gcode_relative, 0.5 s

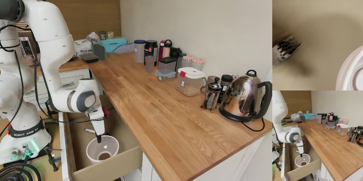R 287 -124 -131, -1 -18 -98, -2 -98 18, 9. Camera 184 -720 484, 43 77 -48, 87 -49 0

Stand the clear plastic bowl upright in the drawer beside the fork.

G91 G1 X-0.2 Y0.6 Z0.4 A-0.1 B-0.3 C0.1 S0.0
